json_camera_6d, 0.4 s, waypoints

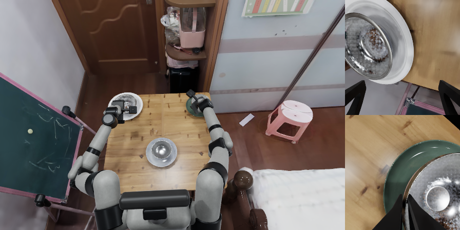R 137 -49 1339, -29 11 95, 72 -62 29, 7. L -307 -7 1245, 0 18 98, 5 98 -17, 89. Camera 1148, -1 -56 -83
{"right": {"position": [0.137, -0.049, 1.339], "rotation": [-0.625, -0.774, -0.102, 0.725, -0.624, 0.292], "gripper": 0.007}, "left": {"position": [-0.307, -0.007, 1.245], "rotation": [0.999, -0.045, 0.012, 0.047, 0.983, -0.175], "gripper": 0.089}}

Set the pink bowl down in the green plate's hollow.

{"right": {"position": [0.137, -0.051, 1.340], "rotation": [-0.624, -0.774, -0.107, 0.726, -0.626, 0.285], "gripper": 0.000}, "left": {"position": [-0.307, -0.007, 1.244], "rotation": [0.999, -0.048, 0.012, 0.049, 0.982, -0.183], "gripper": 0.090}}
